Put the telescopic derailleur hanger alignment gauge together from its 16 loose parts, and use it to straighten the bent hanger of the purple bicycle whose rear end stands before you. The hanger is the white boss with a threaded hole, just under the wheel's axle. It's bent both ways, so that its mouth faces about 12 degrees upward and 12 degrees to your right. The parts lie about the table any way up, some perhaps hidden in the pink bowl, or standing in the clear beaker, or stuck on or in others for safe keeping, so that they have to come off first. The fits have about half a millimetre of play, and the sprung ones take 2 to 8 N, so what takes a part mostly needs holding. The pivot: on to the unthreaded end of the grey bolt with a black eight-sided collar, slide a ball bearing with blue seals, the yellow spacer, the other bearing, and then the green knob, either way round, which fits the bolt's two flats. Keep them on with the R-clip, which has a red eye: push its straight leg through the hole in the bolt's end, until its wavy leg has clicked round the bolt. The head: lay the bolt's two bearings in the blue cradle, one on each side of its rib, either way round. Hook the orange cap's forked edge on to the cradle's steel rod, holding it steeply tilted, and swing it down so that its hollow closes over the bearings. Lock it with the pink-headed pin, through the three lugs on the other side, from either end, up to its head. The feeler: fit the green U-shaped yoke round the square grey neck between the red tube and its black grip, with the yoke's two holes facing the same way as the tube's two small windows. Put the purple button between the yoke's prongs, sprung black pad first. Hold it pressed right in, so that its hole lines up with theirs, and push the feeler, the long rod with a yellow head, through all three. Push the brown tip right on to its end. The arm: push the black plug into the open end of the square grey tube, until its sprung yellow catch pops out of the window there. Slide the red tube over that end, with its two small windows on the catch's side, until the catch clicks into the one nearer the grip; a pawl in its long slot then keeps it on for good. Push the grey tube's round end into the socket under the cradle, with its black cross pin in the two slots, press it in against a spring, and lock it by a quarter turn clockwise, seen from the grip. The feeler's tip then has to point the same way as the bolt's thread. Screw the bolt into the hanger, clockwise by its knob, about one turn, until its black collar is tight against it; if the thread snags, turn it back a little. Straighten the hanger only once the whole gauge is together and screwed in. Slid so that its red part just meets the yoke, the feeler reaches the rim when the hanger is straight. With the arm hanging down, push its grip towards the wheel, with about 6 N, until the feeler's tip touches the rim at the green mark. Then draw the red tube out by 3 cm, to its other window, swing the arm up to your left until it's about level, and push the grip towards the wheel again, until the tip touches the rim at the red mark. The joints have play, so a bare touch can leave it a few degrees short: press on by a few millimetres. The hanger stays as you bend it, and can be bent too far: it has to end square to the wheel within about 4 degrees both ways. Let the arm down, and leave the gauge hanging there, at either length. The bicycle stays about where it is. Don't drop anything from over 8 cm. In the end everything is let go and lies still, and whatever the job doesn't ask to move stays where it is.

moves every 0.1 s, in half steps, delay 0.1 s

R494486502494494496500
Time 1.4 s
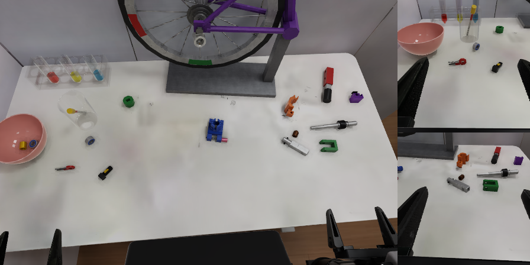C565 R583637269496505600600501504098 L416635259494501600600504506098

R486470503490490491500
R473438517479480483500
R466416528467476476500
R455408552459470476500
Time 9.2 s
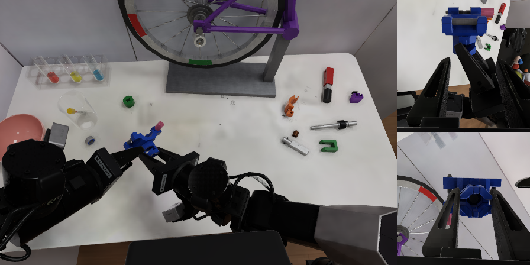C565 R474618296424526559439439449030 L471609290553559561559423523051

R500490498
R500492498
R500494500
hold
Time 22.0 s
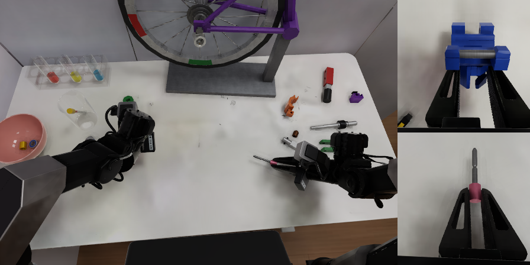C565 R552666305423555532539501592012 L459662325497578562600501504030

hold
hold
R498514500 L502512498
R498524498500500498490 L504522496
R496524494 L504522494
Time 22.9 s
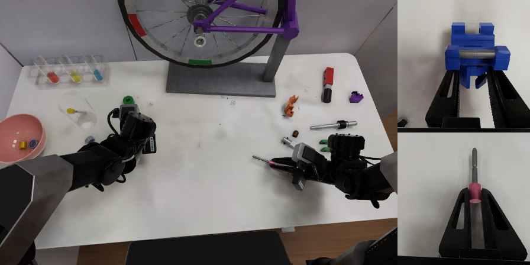C565 R552669305423554533539499592012 L459666325497578563600501504030

R500516496 L504516494
R500516496 L502514496
R500514498 L500514498
R500512496 L500512498
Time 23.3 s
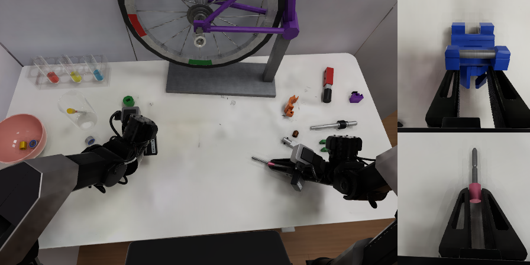C565 R552671305423555533539499592012 L459668325497578563600501504030

R500508496 L500508496
R500504498 L502504496
R500504498 L502504498
R500504498 L502504498
L500504498
hold
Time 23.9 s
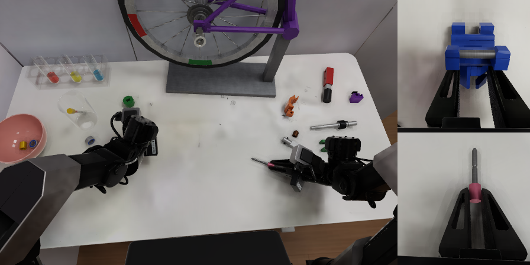C565 R552673305423555533539500592012 L459669325497578563600501504030

hold
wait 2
R500500500500500498514 L502500500500500498514
R498500500500500498514 L500500500500500498514
R498498500500500500511 L500500500500500500511
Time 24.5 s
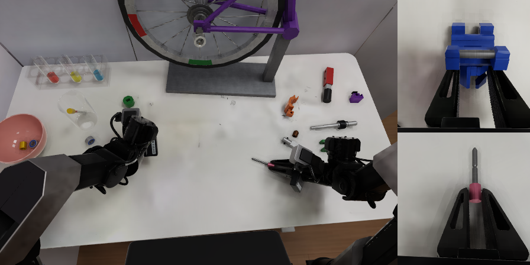C565 R552673305424556533540500592018 L459669325497578563600500504036

hold
hold
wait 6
R510488499 L501490490
R520478497502500500500 L501480480
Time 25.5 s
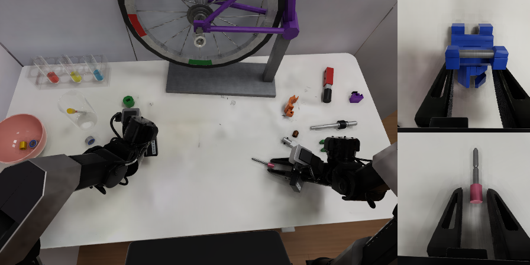C565 R552673304424556532539501592025 L459669325497578562600500504042

R534464504502508498505 L498468462500506498500
R544456508502516498505 L493458450500512498500
R536462532496538494510 L457470438502530498507
R527474555488556491508 L429484432504546498507
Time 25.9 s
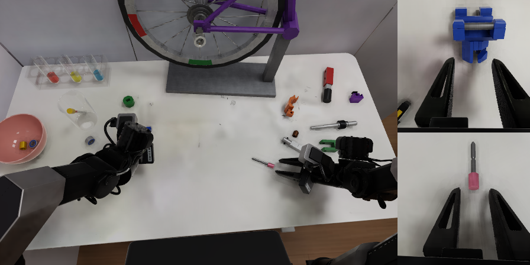C565 R558669304427559536548505588031 L459664317503579562600500496043

R516476569488564491512 L394496420504550498505
R512478575484568491508 L388500414502556498500
R508480577485568489511 L392502420502550498500
R504484576483568489508 L403502433502540498500
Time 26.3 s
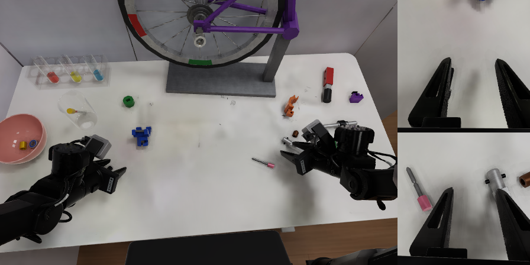C565 R565666318457570558586511550045 L442663301530577556588499453049

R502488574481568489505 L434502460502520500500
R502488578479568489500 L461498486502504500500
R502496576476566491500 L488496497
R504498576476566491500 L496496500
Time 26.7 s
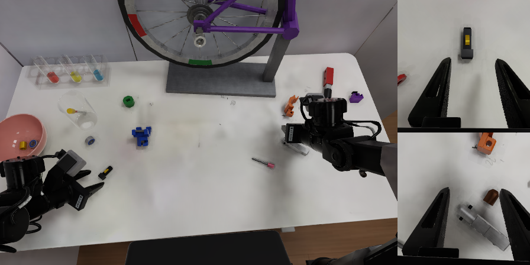C565 R569662333496580560600508496051 L431664294539577551580500440049

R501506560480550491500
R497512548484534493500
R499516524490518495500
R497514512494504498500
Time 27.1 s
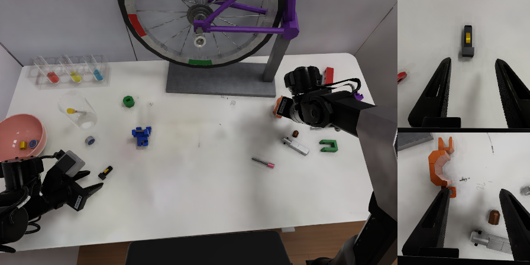C565 R571661343518586548593502462051 L431664294539577551580500440049

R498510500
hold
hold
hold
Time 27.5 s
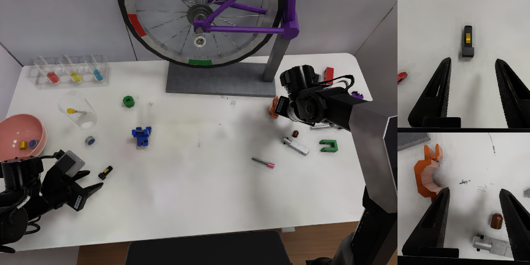C565 R571663343520587546592500461051 L431664294539577551580500440049

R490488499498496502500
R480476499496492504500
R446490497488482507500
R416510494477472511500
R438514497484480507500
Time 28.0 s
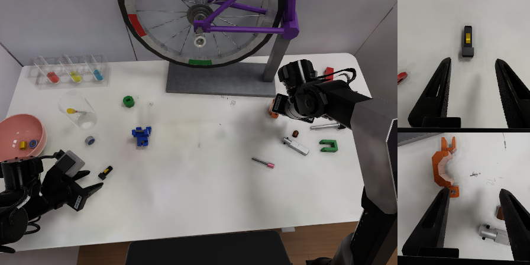C565 R564660343513590542595501468051 L431664294539577551580500440049

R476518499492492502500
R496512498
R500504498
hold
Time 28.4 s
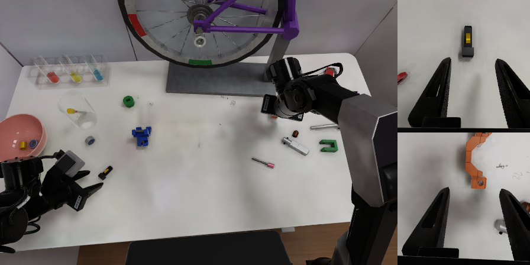C565 R558661343508592539597502475051 L431664294539577551580500440049

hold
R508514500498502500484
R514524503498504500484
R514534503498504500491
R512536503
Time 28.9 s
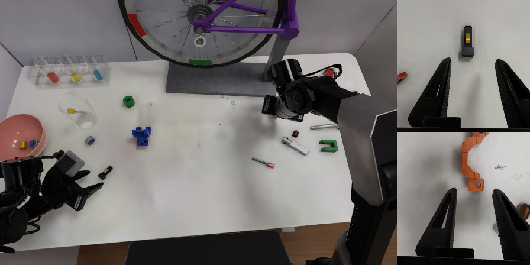C565 R559664343508592538596502474037 L431664294539577551580500440049

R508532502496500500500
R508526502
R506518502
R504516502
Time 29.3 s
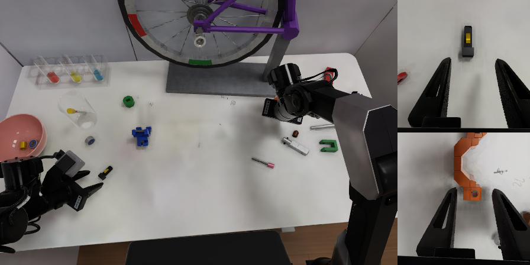C565 R561669343508593537596502474036 L431664294539577551580500440049

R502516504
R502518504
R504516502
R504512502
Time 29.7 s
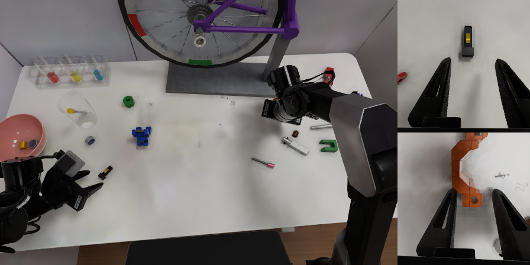C565 R561671344508593537596502474036 L431664294539577551580500440049

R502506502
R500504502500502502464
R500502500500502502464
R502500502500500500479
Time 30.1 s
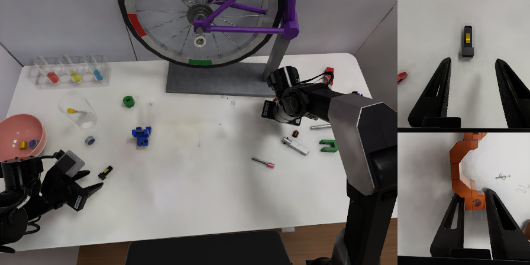C565 R561672344508593536596502474020 L431664294539577551580500440049

R502500500500500500483
R502500500500500500483
R502500502500500500483
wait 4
L500514502498500500486
L502528504498498502486
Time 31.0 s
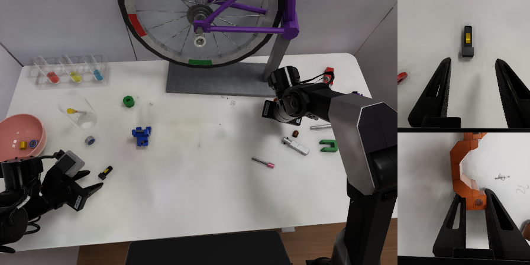C565 R561672344508593536596502473018 L431664294539576552580500440047

L504536508496498502492
L506538504
L504530506
L502524504
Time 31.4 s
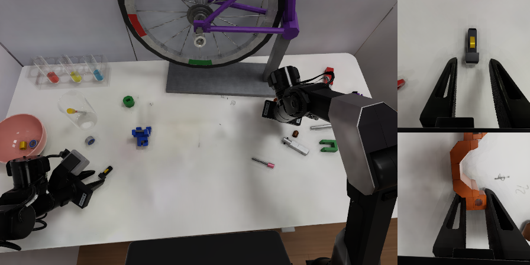C565 R561672344508593536596502473018 L432668296538577552580501440036

L502520504
L502518504
L504518504
L506518504
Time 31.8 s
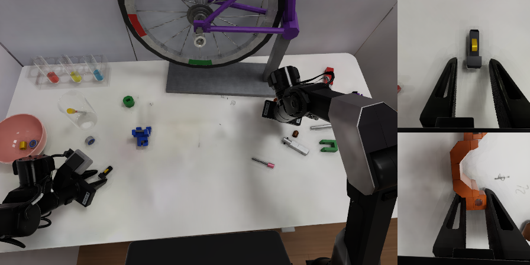C565 R561672344508593536596502473018 L432671298538577552580501440036

L504514502
L502510500
L500508500
L500506500498500500464
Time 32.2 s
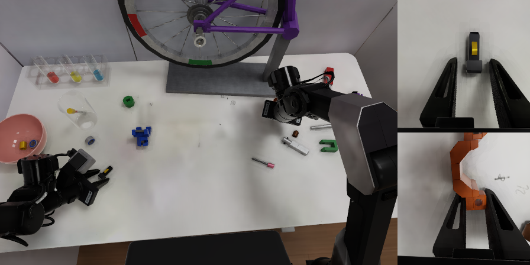C565 R561672345508593536596502473018 L433672298538577552580501440036

L500506498498500500464
L500504500500498500479
L498504500498498500486
L500504498498500500486
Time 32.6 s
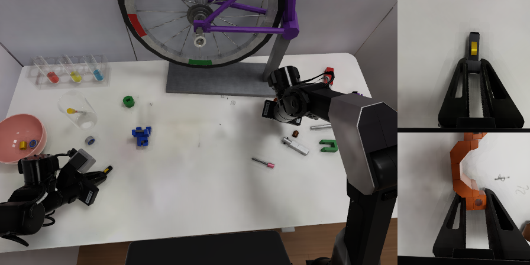C565 R561672345508593536596502473018 L433673298538577552580501440016

L500504498498500500486
L500504498
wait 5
R498482500 L498486500
R498464500 L498468502502500500490
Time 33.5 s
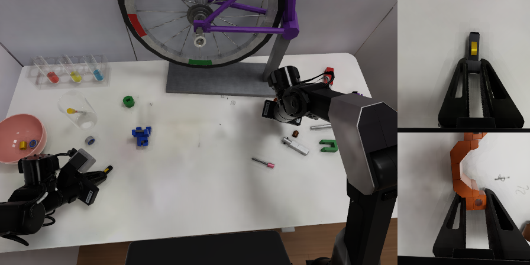C565 R561672344508593536596502473018 L433673299538577551580500440016

R496440498504492500490 L512448507
R492422498506484502490 L523430517508498500490
R485426485506460502490 L564442539510498501490
R479436477508438502490 L596466549510498499490
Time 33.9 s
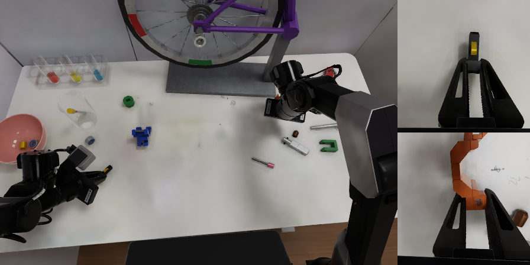C565 R561666343505594534599500484018 L436667298536579549582498443016

R480468465508430502490 L626486551508502498490
R480492459508426502490 L634494551506500498490
R484514461506434500490 L642492551504500498490
R486524467504446500490 L642492551504498498490
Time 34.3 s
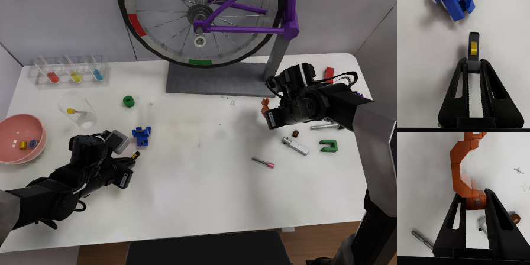C565 R556663336486593534593501537018 L457666308533579552585500447016

R493516480502470500490 L642490551504498498490
R499506490502490502490 L640490551504498496490
L639490553506498496490
R500492500 L639490553506496496490
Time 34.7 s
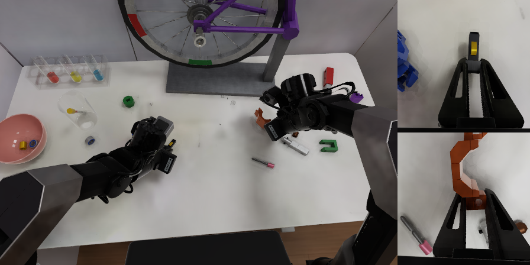C565 R554667333479593531584501554018 L482667317530579553587500451016

R500490502 L638488551504496496490
R498490502 L634486551504496496490
R498490502 L602484539504498494490
R498490502 L575484528504500494490
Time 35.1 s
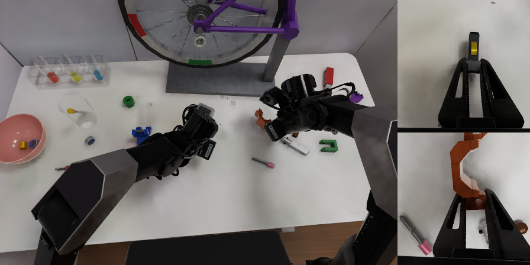C565 R554668333479593531584501554018 L506668326527579555589501454016

R498492500 L537484516
R500494500 L519478513506498494490
L506480504504498496490
L504478504504500494490
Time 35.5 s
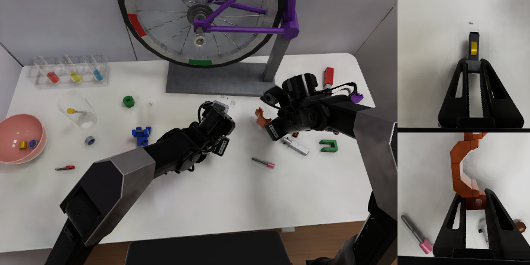C565 R554666333479592532584500554018 L512669328527579555589501454016

L504478506504500494490
L504480506
L504484502
L502488500
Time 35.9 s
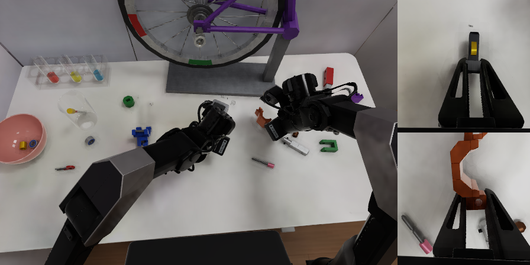C565 R554666333479592532584500554018 L513668328528578556589501454016

L502492502
hold
hold
hold
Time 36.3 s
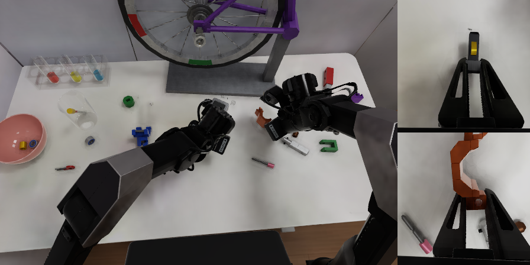C565 R554666333479592532584500554018 L513666329529578556589500454015

R498512498498504498490 L500514498496498504490
R496522498498508498490 L498524498492496506490
R496522498498506498490 L500522500494496506490
R496520498498504498490 L500520500496498504490
R498520498 L500514502
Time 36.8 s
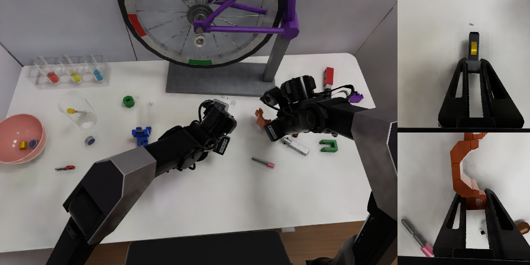C565 R554668333480592533586501551018 L513669328526580554590501456015

R498522498500504498490 L500512502498498502490
R498522498498506498490 L500514502
R498516498 L500512502
R498514500 L498512500
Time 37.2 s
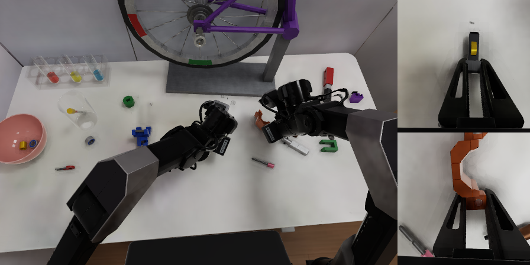C565 R554671332481592533588500548018 L513671328525581553590501456015

R500512500 L498514500
R500510500 L498510502
R500508500 L498508500
R500506500 L498506500
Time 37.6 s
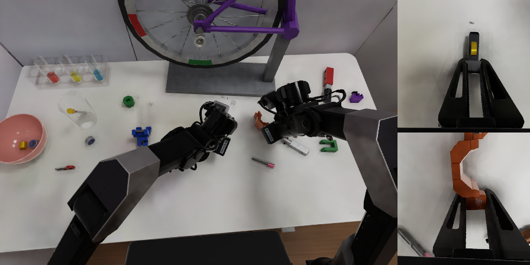C565 R554672332481593533588500548018 L513671329525581553590501456015

R500504500 L498504500
R500504500 L498504500
R500504500
R500504500
R500504500
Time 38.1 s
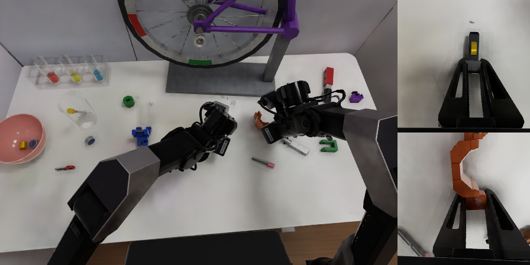C565 R554672333482593533588500548018 L513672329525581553590501456015

hold
R500504500
hold
R500504498
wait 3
R500504498500500498514 L500500500498500502514
R500502498500500498514 L500500500498500502514
R500502498498500500511 L502500502500500500511
R500492504
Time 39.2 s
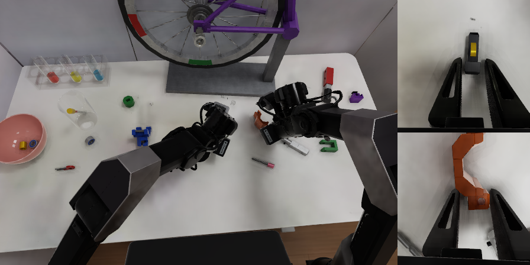C565 R554674332483593533588499548030 L513673328524582552590502456027

R500492502
R500494502
R500494502
R500496502
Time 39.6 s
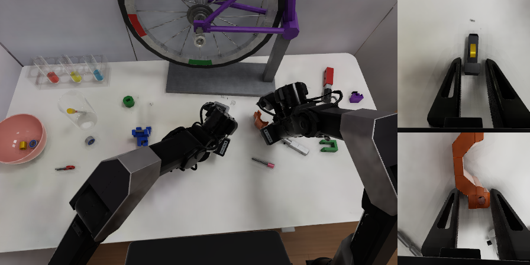C565 R554674332483593532588499548031 L513672328524582553590501456028

R500496502
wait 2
R502486500 L498488494
R506472498502500500500 L497474488
R504454494502494498510 L483456481500504504500
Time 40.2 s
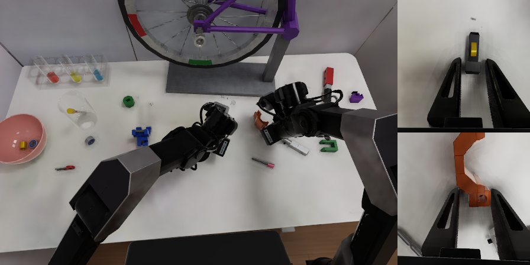C565 R554673332483594531588500548031 L512672328523582552590502457028

R503440490502490494510 L473438479502508506500
R496452496499474478520 L439440489501522524507
R492472504494460464516 L406452499500536542507
R482490509488448455523 L379458510499542554508
